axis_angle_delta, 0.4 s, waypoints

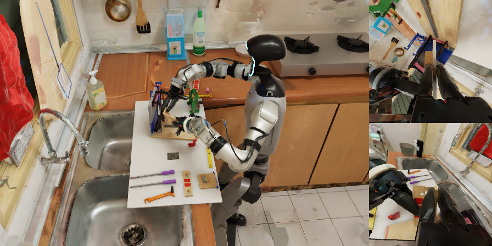R 371 78 178, 29 90 -32, 95 -23 20, 6. L 336 78 118, 69 -59 -43, 31 77 -55, 6. Camera 143 1033 919, 12 -76 -64, -99 -16 0

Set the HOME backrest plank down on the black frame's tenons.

right position: 0.0 0.0 0.0; rotation: 0.41 0.76 -0.50 0.1; gripper: 2.8
left position: -0.1 -0.1 0.1; rotation: -0.70 -0.61 -0.38 0.4; gripper: 0.0
